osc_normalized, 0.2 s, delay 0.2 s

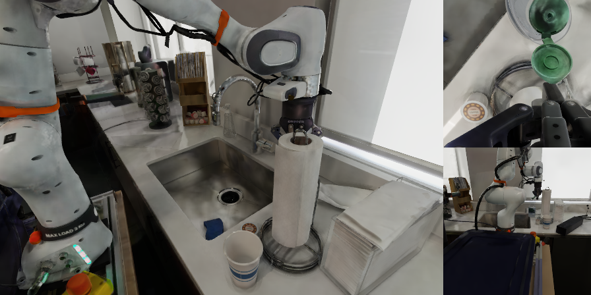R 582 -158 219, -2 -2 -100, 75 -66 0, 1. Camera 195 -562 550, 35 80 -48, 90 -43 -8

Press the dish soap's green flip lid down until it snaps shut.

[0.000, 0.000, 0.000, -0.006, 0.000, -0.005, 0.99]
